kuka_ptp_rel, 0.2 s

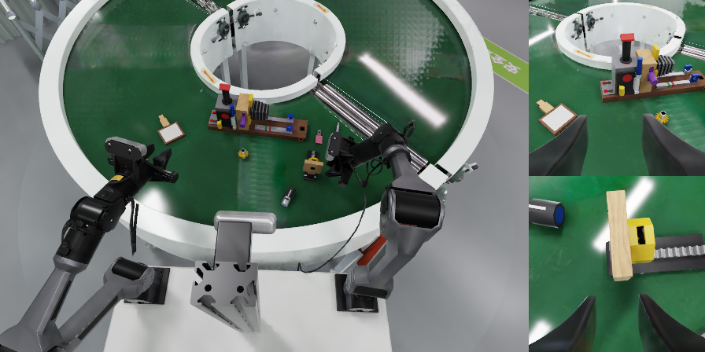R joints -6 102 -66 34 63 -101, 336 -226 84, 9 48 -87, 98 -21 -1, 31. L joints -16 41 -42 1 28 -1, 253 224 281, 89 -25 -38, -27 -96 1, 40. Camera -145 -39 921, 47 1 -88, 4 -100 1

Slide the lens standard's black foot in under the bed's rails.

R: PTP_REL {A1 0.12, A2 0.17, A3 0.01, A4 0.06, A5 -0.17, A6 -0.21}
R: GRIP(32.6)
L: GRIP(41.4)
